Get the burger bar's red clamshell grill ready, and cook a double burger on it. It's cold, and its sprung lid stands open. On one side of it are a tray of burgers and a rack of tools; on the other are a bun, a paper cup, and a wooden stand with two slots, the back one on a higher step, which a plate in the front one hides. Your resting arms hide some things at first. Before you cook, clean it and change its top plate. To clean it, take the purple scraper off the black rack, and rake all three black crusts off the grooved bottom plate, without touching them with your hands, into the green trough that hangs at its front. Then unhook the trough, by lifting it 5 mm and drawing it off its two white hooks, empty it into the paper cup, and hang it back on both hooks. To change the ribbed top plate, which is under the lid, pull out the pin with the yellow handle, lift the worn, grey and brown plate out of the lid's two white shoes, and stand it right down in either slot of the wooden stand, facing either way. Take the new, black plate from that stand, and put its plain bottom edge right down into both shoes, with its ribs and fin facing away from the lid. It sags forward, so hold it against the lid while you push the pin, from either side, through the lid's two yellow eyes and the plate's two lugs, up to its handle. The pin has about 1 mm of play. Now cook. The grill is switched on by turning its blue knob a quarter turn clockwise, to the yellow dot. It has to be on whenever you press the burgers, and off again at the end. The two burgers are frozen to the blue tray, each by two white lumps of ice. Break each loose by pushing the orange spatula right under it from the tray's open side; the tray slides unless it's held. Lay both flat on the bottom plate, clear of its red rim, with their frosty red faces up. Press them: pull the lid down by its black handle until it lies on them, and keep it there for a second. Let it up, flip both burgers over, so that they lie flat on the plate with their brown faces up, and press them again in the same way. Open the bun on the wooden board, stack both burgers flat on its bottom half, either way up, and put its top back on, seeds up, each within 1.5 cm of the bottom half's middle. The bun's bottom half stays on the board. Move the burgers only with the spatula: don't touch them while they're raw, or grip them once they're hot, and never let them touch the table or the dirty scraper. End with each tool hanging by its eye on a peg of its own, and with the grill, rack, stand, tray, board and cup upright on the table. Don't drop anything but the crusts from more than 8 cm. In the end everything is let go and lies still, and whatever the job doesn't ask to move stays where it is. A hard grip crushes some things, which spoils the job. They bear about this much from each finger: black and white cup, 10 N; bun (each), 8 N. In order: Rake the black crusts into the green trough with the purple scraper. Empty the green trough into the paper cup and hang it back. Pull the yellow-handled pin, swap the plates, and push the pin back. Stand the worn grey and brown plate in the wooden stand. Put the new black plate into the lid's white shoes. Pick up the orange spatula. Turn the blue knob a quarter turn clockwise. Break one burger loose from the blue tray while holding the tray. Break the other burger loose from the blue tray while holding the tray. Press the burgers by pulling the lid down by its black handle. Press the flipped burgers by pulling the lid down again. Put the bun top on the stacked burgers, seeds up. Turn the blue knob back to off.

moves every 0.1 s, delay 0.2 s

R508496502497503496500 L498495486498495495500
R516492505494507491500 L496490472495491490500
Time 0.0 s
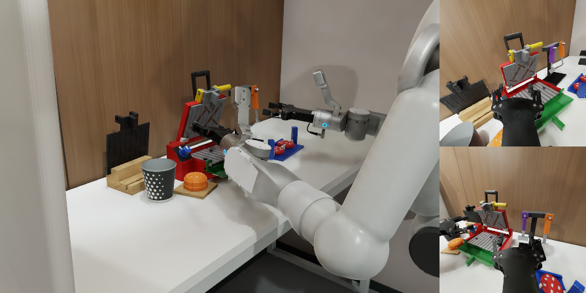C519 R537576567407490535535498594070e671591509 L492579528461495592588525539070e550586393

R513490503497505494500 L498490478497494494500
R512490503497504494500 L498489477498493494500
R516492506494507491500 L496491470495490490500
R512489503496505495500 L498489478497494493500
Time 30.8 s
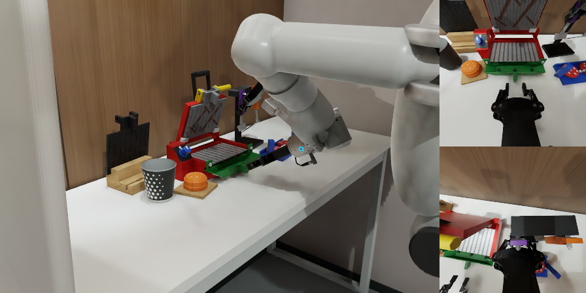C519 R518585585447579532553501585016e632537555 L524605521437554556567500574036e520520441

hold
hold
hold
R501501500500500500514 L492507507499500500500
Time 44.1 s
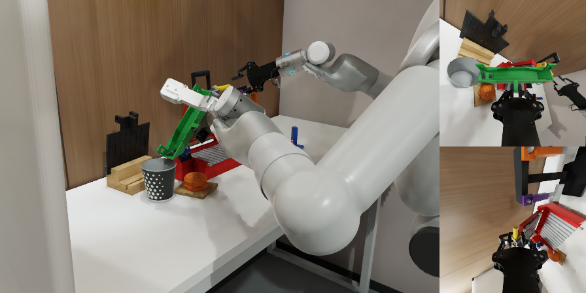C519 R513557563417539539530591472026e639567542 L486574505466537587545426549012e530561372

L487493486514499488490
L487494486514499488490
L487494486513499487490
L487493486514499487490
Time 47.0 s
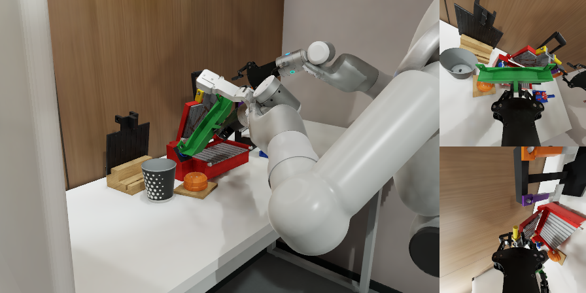C519 R513557563417539539530591472026e639567542 L500577511456547577553445564012e530567382

L526514509492502507490
L522516508492501507490
L521523508490500508490
L520519508492502505490
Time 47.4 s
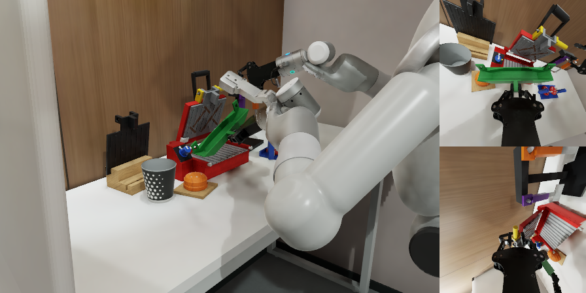C519 R513557563417539539530591472026e639567542 L509583513450551570559461571012e530570390

L516522507493502506490
L514527507491501508490
L518530508491502506490
L517528509492502507490
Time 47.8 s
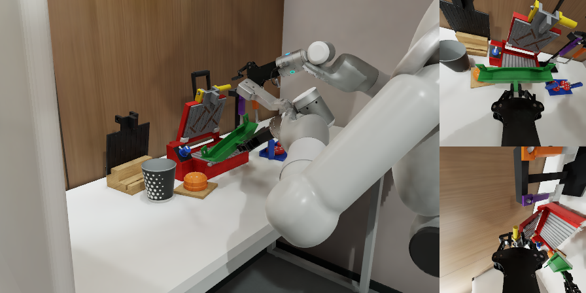C519 R513557563417539539530591472026e639567542 L515592516445553564563476574012e532574397

L516529507491501507490
L516527507491501506490e517514517
L511518505494501505490e517513511
L505516506496500502490
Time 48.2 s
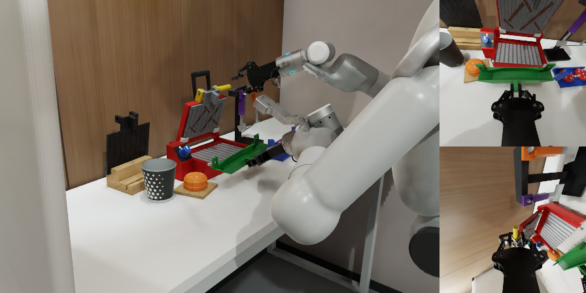C519 R513557563417539539530591472026e639567542 L521603519440555558566492575012e536577404

L498513509497500502490
L497509510497501502490
L499504505e509506504
L497501504e511507502
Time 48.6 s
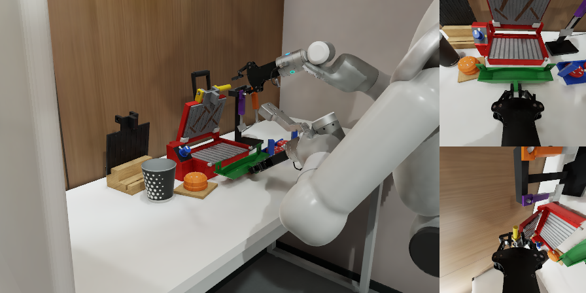C519 R513557563417539539530591472026e639567542 L522609522438556555566499575012e540580408

L496502504
L494501504
L495500505
L494500505e507504503
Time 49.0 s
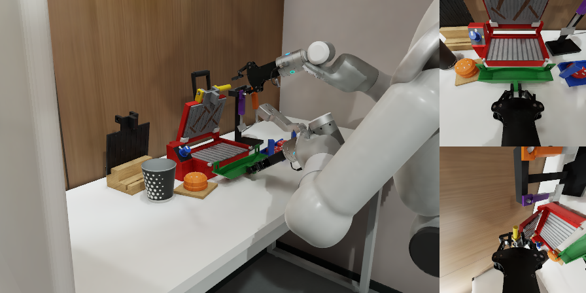C519 R513557563417539539530591472026e639567542 L521610524438556555567500575012e543582410

L495500506e509506503
L498502502
hold
hold
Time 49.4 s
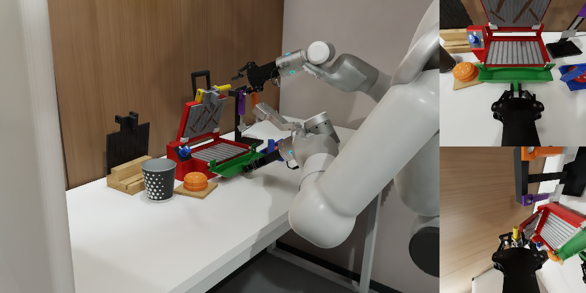C519 R513557563417539539530591472026e639567542 L519609526438556555567500575012e544583411

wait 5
Le488492502
Le476483504
L497497500e471477506
L498498500e471475507
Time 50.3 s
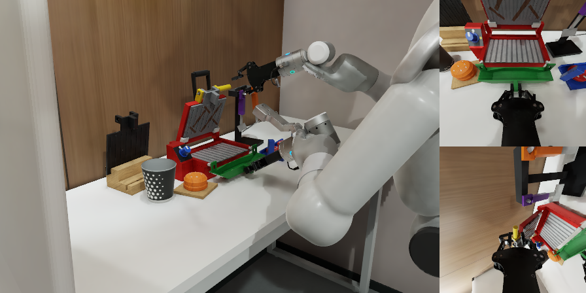C519 R513557563417539539530591472026e639567542 L520610526439556555567500575012e542581411

L498500499e470471509
L497501497e469467510
L496502496e469464512
L496502496e471462514
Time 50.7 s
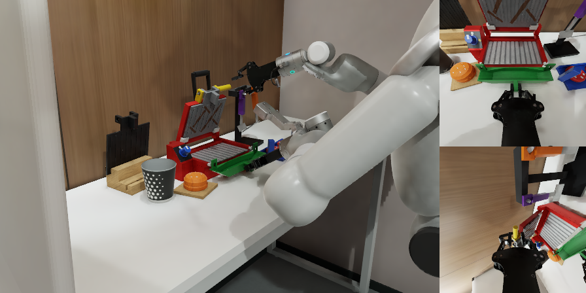C519 R513557563417539539530591472026e639567542 L520609527439556556567500574012e533573414

L495502495e473460515
L494502494e475458516
L494502494e478457518
L494502495e481456520
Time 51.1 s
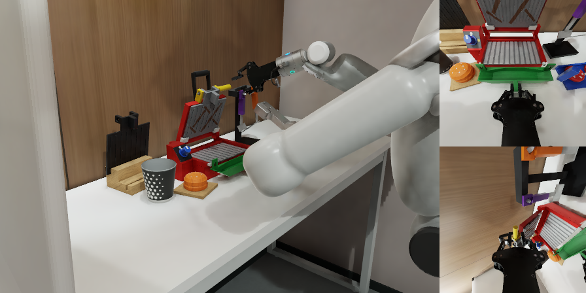C519 R513557563417539539530591472026e639567542 L520609527439556556568499574012e525563419

L493501495e484456521
L494501496e488455523
L494501496e491455524
L493500496e494455525
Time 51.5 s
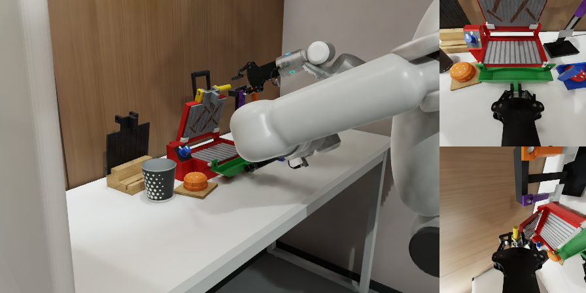C519 R513557563417539539530591472026e639567542 L520609527439556556568500574012e519550424

L492500495e497455525
L492499496e501455526
L492499496e502464521
L492498496
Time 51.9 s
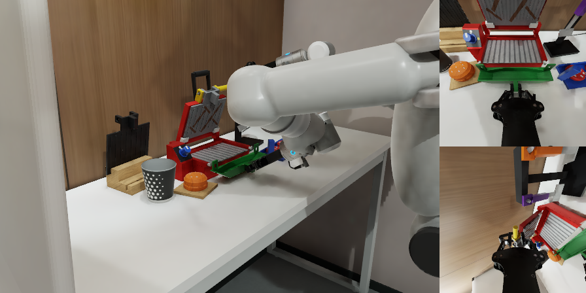C519 R513557563417539539530591472026e639567542 L521610527440557556568499574012e517538431

L494500495
L496501497
L497500498
L498500499
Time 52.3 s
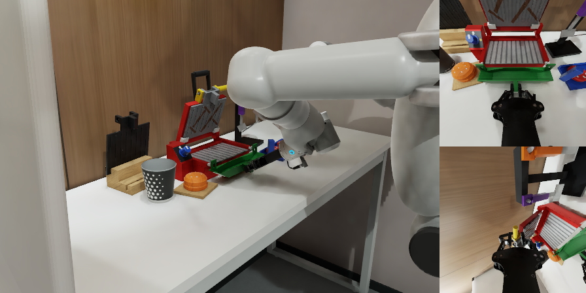C519 R513557563417539539530591472026e639567542 L520610526439556555567500574012e518532435

hold
hold
hold
hold
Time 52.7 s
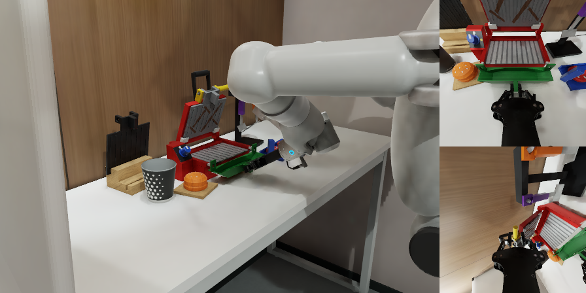C519 R513557563417539539530591472026e639567542 L519610526438556555567500574012e518530436

hold
L499499500
hold
L498499501
L498500501e502492507
L497500501e503490508
L497498503
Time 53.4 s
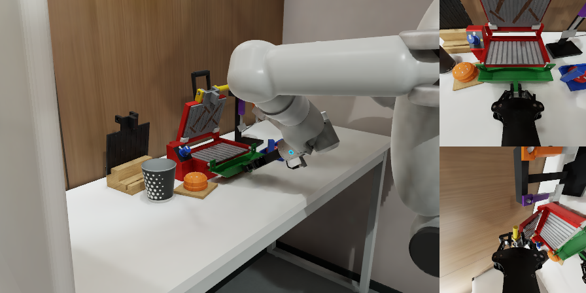C519 R513557563417539539530591472026e639567542 L519610526438556555567500575012e518530436

L497499503
L497500503
L497500503
L496500503e503493507
